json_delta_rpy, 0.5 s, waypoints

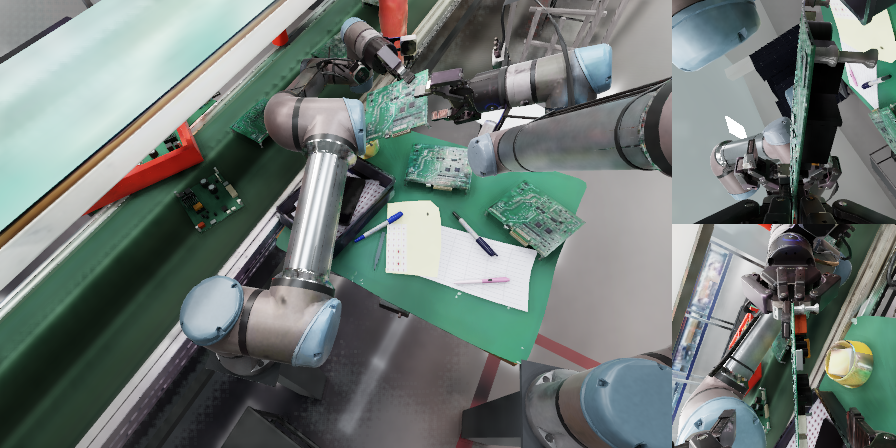R 518 25 225, 12 90 -42, 26 -44 -86, 88. L 603 65 228, -77 -63 10, 26 -46 -85, 5. Camera -115 -1 750, 49 23 -84, 24 -96 -12

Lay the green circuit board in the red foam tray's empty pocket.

{"right": {"position": {"x": 0.0, "y": 0.0, "z": -0.1}}, "left": {"position": {"x": 75.1, "y": 152.8, "z": 0.0}, "rotation": {"roll": 14.4, "pitch": 5.6, "yaw": 28.3}, "grip": 0.00}}
